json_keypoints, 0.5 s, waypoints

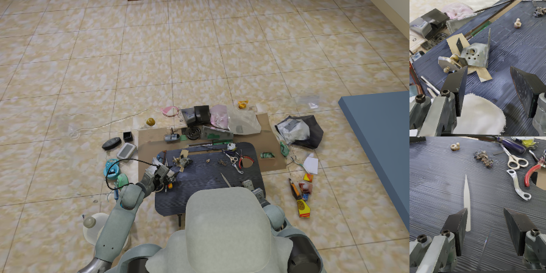R 392 -148 60, 76 29 -58, 36 -93 0, 41. L 489 167 96, 63 -55 -55, -70 -71 -9, 46. Camera -86 37 1217, 56 -3 -83, -9 -100 -3
{"right": {"points": [300.7, -182.1, 129.1, 381.6, -118.8, 59.8, 403.3, -176.2, 60.0]}, "left": {"points": [413.7, 233.8, 161.7, 466.0, 143.9, 93.3, 512.5, 190.8, 99.2]}}

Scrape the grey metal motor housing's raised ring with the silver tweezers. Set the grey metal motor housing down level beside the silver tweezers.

{"right": {"points": [302.4, -165.6, 125.8, 375.2, -102.1, 49.4, 398.0, -152.0, 49.4]}, "left": {"points": [446.9, 226.9, 163.0, 482.9, 136.2, 87.0, 531.4, 171.4, 91.6]}}
